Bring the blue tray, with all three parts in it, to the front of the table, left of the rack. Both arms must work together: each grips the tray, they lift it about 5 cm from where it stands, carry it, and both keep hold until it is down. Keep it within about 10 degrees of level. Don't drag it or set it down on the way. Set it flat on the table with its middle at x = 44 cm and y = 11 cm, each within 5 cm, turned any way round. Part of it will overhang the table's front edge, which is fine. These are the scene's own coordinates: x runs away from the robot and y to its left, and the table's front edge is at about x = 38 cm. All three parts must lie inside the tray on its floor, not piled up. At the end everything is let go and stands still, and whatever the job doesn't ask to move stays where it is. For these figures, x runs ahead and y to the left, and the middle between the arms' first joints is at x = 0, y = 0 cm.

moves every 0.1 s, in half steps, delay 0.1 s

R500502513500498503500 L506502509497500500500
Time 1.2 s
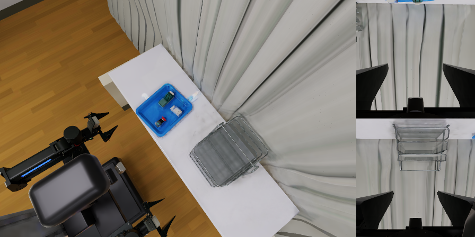C574 R491727211581512557442500582086 L419727317579519558441501581086

R501506528498498506500 L512506517495500504500
R502504550498498509500 L525504529492502504500
R504500564500498510500 L534500538489504502500
R507498570502498511495 L538498546490504500495
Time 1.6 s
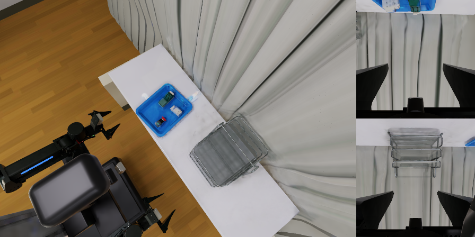C574 R490731218578520559439500580086 L421731321577527557440503580086

R506500572503498512495 L539498545490504500495
R505498556506500509500 L532496534493502500500
R504504558504500511493 L531500536492502501493
R505510566502498514493 L531510541488502503493
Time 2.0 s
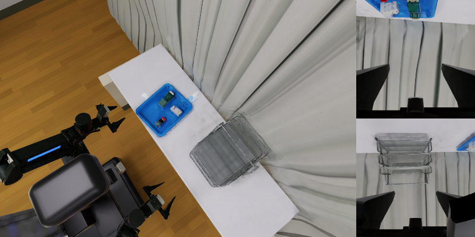C574 R490733232574529561437496578079 L427734330577535554440508580079

R503514575501496516500 L535514547485502504500
R502508547501498508500 L524506528492502501500
R501510546500500510491 L524508528492502501491
R502516560500498513492 L528516536488504503491
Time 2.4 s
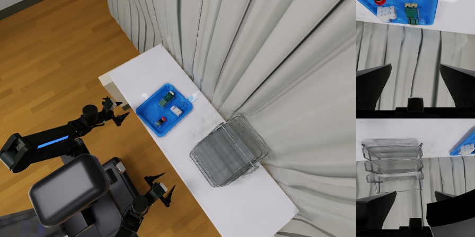C574 R490736242570535562436493576073 L431737336575542551440512579074

R500524573498496516495 L533520545486502505495
R498518549499498512500 L524512528490502503500
R498518549499496512491 L522516527489502504491
R498528559496496515492 L526524532485502506491
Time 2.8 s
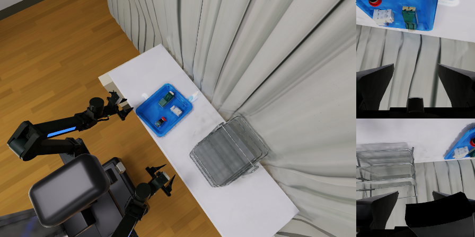C574 R491739253566541563435489575065 L436740343574547547440515579066

R496532572495494519495 L530530540484502508495
R496524548498496513500 L521522526488502506500
R498526546498496513492 L519524525486502505492
R498532559495496516492 L526528532485502506492
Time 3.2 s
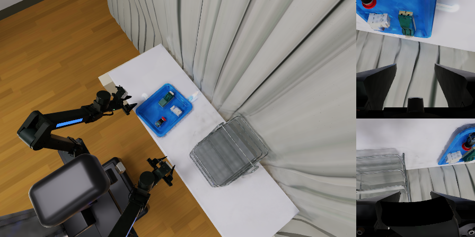C574 R491743264560548564434485574057 L440744350572554543440519577058

R496536572495494519496 L530534540482502507495
R493530545495496514500 L519524525486502505500
R495532544495496514494 L517528523485502506494
R496536558495496516494 L525532529484502508494
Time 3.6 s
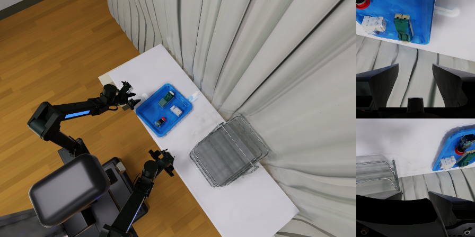C574 R491747275554554564433481572051 L445749356570560538439523576051

R495542569494494518500 L528540536483502509500
R493532542495496514500 L517530521486502505500
R494534541495496514500 L517530521486502505500
R498540556495496516500 L524534528484502508500
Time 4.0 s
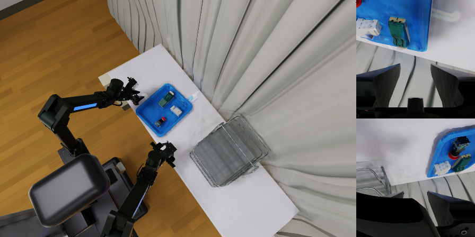C574 R491752285547560565433477570047 L449754362568566533438526574047

R496548568494496518500 L529540535481502508500
R494538541495496514500 L515532519485502506500
R493538540495496514500 L515536516485502506500
R497544553494496515500 L525540524484502508500
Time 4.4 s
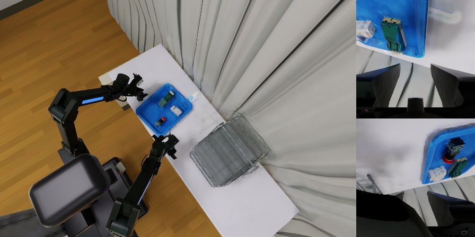C574 R491758296540565565433473569046 L453759368565571527438529572047

R497552563491494518500 L528548529481502508500
R494544538492496514500 L518536513485502506500
R494542531493498512500 L516534509485502506500
R499540534494498511500 L519532512486502505500
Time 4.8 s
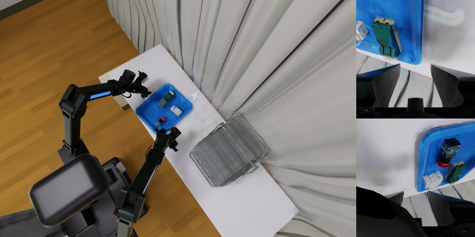C574 R491764306532570564434469568046 L458765374562576521437532570047

R497542533495496514500 L518536509486500505500
R495540526494496511500 L515534504486500505500
R498532516496498509500 L512526501489502504500
R499530512495500506500 L508522499490502503500
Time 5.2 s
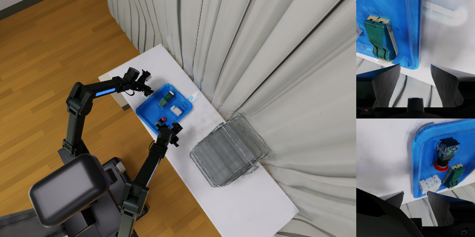C574 R491768312526573563434466567046 L461770377560579517435534568047

R502528511495500506500 L508522496492502504500
R500530510495500506500 L508522496492502504500
R500528507495500506500 L508522496493502502500
R500528507496500505500 L508522496493502502500
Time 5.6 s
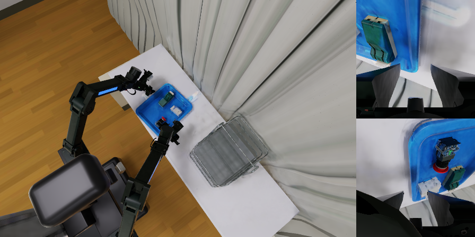C574 R491770315524574563434465567046 L462772378559580515435535568047

R500528507496500505500 L508520496493500502500
R499526504 L506518495493500502500
R500522500 L504514495494500501500
R500518497 L499514494
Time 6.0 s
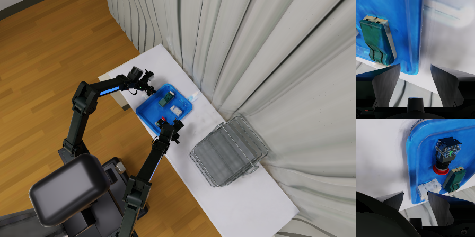C574 R492772316522575563435464566046 L463773378558580514435536567047

R500518497 L499512494
R500518497 L501510496
R500518497 L499512494
R500512497 L499512494
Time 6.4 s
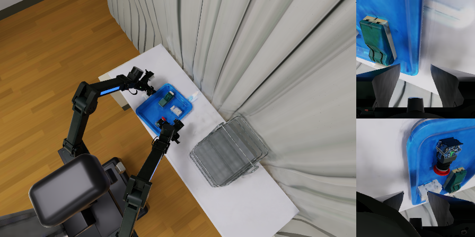C574 R492773316522575562435464567046 L463774378558580513435536567047

R498506499 L501508496
L500504497
hold
hold
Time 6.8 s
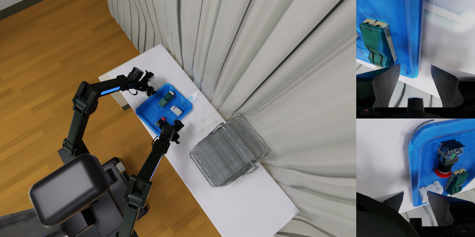C574 R492774316522576562435464567046 L463775377558581512435537567047

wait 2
R502512511 L514514501
R504524521 L528526503
R507534528 L536536505
R507538530 L537538508
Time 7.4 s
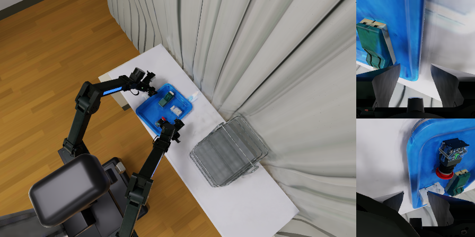C574 R492777319522575562435464567046 L466778378558581511435537566047

R506532525 L527532511
R504526518 L518526509
R503514510498502499460 L511514508504500501460
R501506506498502499460 L508506506504500501460
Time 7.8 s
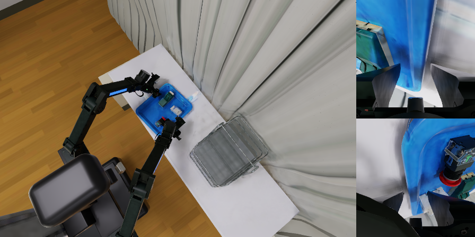C574 R494782323522575562435464567039 L471784378558581510436538567040

R500502503498500499468 L504502505503500500467
R496500505502498501481 L503498502503502500481
R496500505502498501481 L504498501503502500481
R498500503502498501481 L504498501503502500481
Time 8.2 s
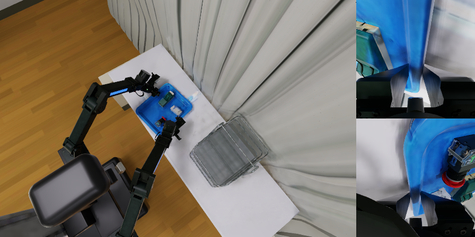C574 R494783323523576561436465568019 L471785379558581511435537566021

R498500503 L504498501
R498500503 L504498501
R498492503 L504492501
R498484503 L504484501
R498470503 L504468501
R496454502 L503452500
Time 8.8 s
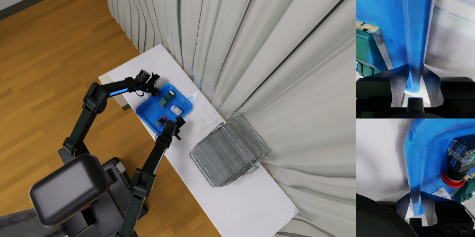C574 R494783323523576561436465568019 L471785379557581511435537566021

R499436502 L504436501
R502424507 L511422506504502495490
R504428511505500494490 L514426508506502492490
R504438511505500494490 L514436508506502492490
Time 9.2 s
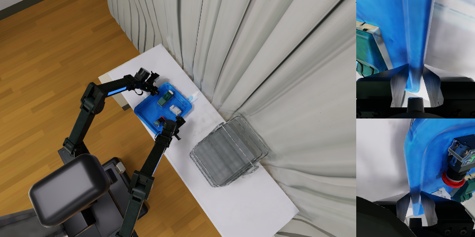C574 R493776323520577560437464569019 L470777378555583510434536566021

R504456508505500494490 L512456507505502494490
R504468508502500494490 L511468506505502494490
R503470510503500492490 L512470507505500494490
R504470511505498494490 L512470507505500494490
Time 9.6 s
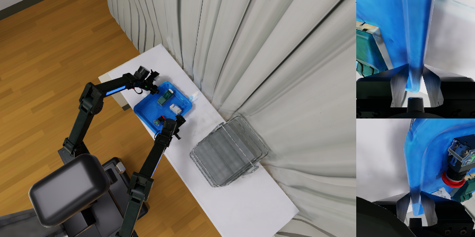C574 R493774323520578559437464569019 L470775378555583510434536566021

R504472511505498494490 L512472507505500494490
R504472511505498494490 L512470507505500494490
R504476508505498494490 L512474507505500494490
R502482507504500495490 L509482504504500495490
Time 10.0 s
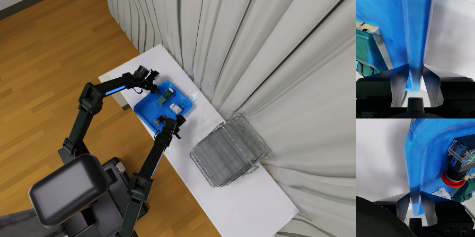C574 R494772323521577560437464569019 L470773379556582511434536566021

R499492504 L506492502
R496498502
R496498502
R496498502
R496498502
R496498502
R496500502
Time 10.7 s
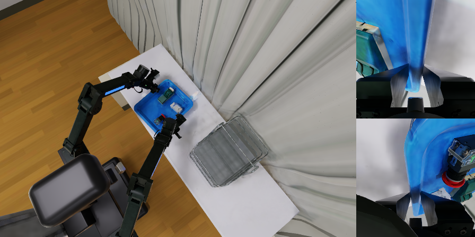C574 R495770324523576561436464568019 L471772379557581512435536567021

R496500502
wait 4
R497500490 L500502487
R497500478 L500502477
R497500458 L500502457
R500498444 L501498443
R501496433 L501498433
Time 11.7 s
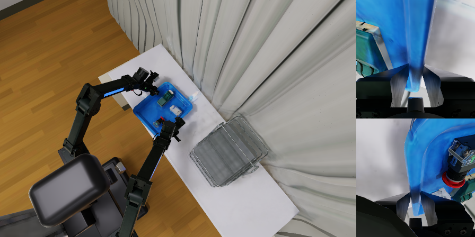C574 R493770318523576560437465569019 L470772373557581512434536566021

R503496430 L500496427
R504496452 L502498448
R502498451 L502498448
R500498440 L500498437
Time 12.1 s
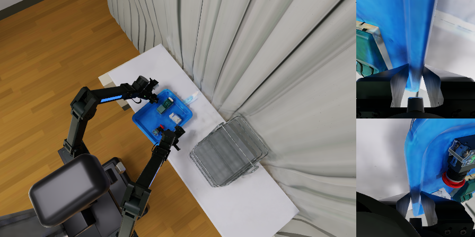C574 R492770304523576560437465569019 L470771360557581513435535567021

R502496451 L500500447
R503496450 L500500447
R499498439 L498500436
R500498450 L500502447
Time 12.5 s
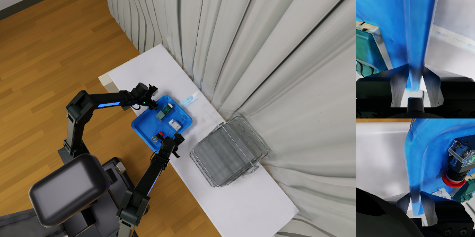C574 R492770294524576560437465569019 L469771350557581513435535567021

R503520470 L500522467
R502534481 L499536479
R501542483 L499544479
R500530487 L499534484
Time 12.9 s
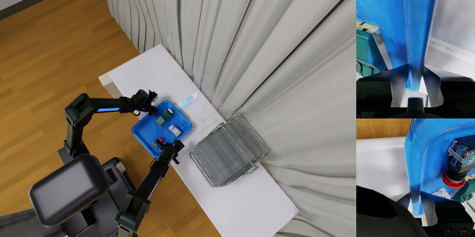C574 R492773288524576561437465569019 L469774344557581513435535567021

R501526496 L500530493
R503524500 L501528498
R500528500 L500532497
R498524499 L498530496
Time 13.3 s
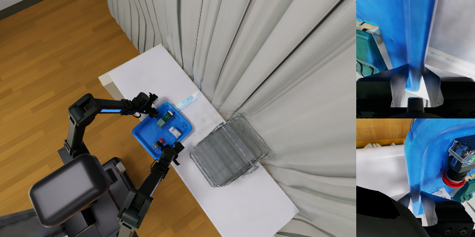C574 R492778287524576561437465569019 L469779343558581513435535567021

R500520500 L497524498
R500520500 L497522498
R500520500 L497524498
R498522499 L496526495
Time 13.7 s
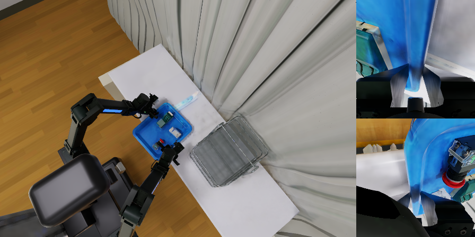C574 R492781287524576561437465569019 L469782343558581514435535567021

R498518499 L496522495
R498510499 L496516495
R498506499 L498512496
R498506499500496500521 L498510496497502500520
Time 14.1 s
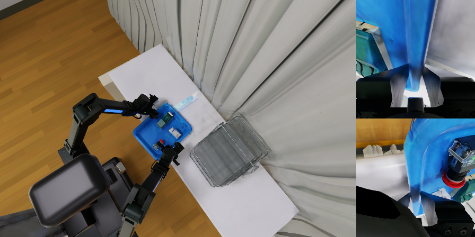C574 R492783287524576561437465569019 L469784343557581514435535567021

R498506499500496500521 L498510496497502500520
R500506497500498503516 L496510495497502500516
R508512486496504505500 L484518498494500505500
R508512486495504504500 L484516498494500505500
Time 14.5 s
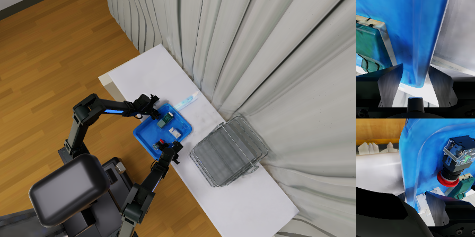C574 R491782288522574563434464566039 L471783342560579514436536568039

R505512486496504502500 L485516496496500505500
R503512490 L488512499
R502510491 L493508500
R501504496 L494504501
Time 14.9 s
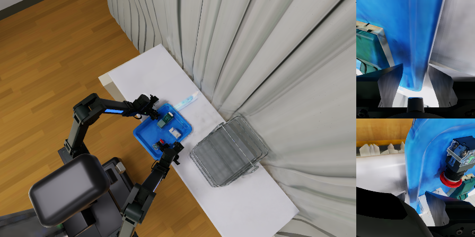C574 R491783287522575562435464567039 L470784342559580512436536568039

R501502496 L496504502
L497502500
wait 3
R502492494500500500512 L493494502499500502512
R503484490500500500512 L488484503499500502512
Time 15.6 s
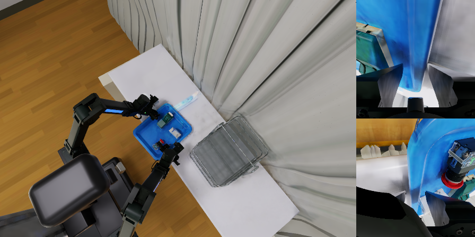C574 R491783286522575562435464567041 L470784342559580512436537568041

R502462481500500500507 L475464503499498502507
R497446475 L470446503
R491426468 L473422499
R487416465 L470410493
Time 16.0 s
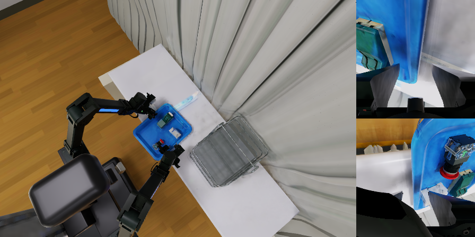C574 R492776282523576561437464568050 L464778343557581513434535567050

R487422470 L474416488
R488434476 L478428489
R489468484 L487462490
R495488494 L496484492
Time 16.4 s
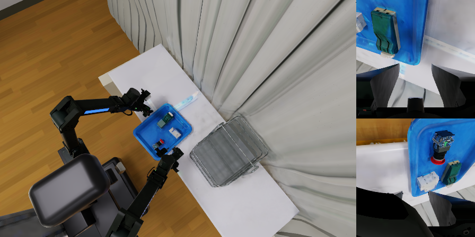C574 R490761277524575562437464568050 L459763342557581513435535567050

R496500499 L502496494
L504494495
R499496502 L505492496
R499496502 L504492498
R499496502 L504492498
